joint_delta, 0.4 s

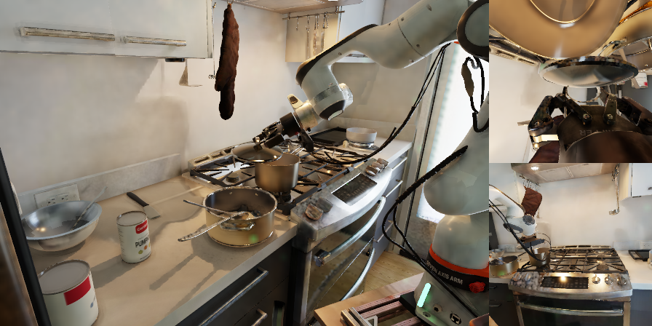R joints 2 -11 21 -136 89 142 -119, 513 325 221, 34 79 -52, -94 34 -10, 77. Camera -367 687 481, 89 -33 -33, -34 -94 1

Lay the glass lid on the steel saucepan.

R452522429546385356536459
